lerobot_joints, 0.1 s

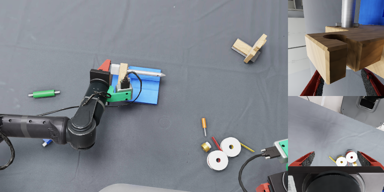R joints 39 119 -22 2 -90 78, 194 -266 194, -11 1 -99, -32 95 4, 98. L joints -2 142 -54 97 82 0, 464 170 75, 82 -9 -57, -57 3 -82, 45. Camera 206 41 921, 22 2 -97, 9 -100 0
{"right_j1.pos": 38.6, "right_j2.pos": 118.6, "right_j3.pos": -22.1, "right_j4.pos": 2.0, "right_j5.pos": -89.9, "right_j6.pos": 78.3, "right_grip.pos": 100, "left_j1.pos": -1.5, "left_j2.pos": 141.6, "left_j3.pos": -54.2, "left_j4.pos": 96.6, "left_j5.pos": 82.0, "left_j6.pos": 0.4, "left_grip.pos": 46}

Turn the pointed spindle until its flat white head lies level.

{"right_j1.pos": 38.6, "right_j2.pos": 118.6, "right_j3.pos": -22.1, "right_j4.pos": 2.0, "right_j5.pos": -89.9, "right_j6.pos": 78.3, "right_grip.pos": 100, "left_j1.pos": -1.3, "left_j2.pos": 142.6, "left_j3.pos": -54.4, "left_j4.pos": 96.8, "left_j5.pos": 82.3, "left_j6.pos": 0.7, "left_grip.pos": 46}
